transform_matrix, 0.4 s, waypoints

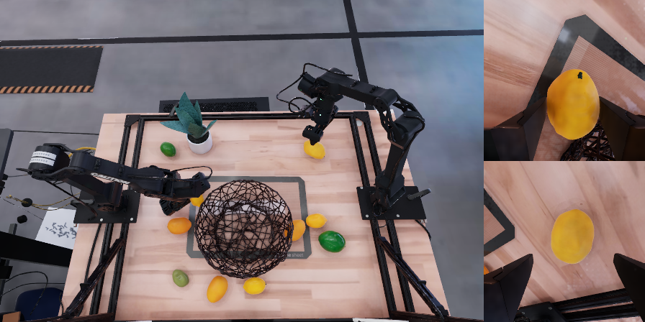R 226 -255 106, -25 -2 -97, 82 -54 -20, 79. L 18 189 55, 18 -33 -93, 44 -82 38, 51. Camera -292 23 1014, 42 0 -91, -1 -100 -1
right matrix: 0.519 0.818 -0.250 0.226 0.842 -0.540 -0.019 -0.255 -0.150 -0.200 -0.968 0.106; gripper: 0.079
left matrix: 0.881 0.436 0.184 0.018 0.473 -0.817 -0.329 0.189 0.007 0.376 -0.926 0.055; gripper: 0.051

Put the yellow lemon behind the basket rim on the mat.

right matrix: 0.519 0.817 -0.252 0.226 0.841 -0.540 -0.021 -0.256 -0.153 -0.202 -0.967 0.106; gripper: 0.080
left matrix: 0.872 0.452 0.189 0.022 0.490 -0.806 -0.332 0.184 0.003 0.382 -0.924 0.038; gripper: 0.011
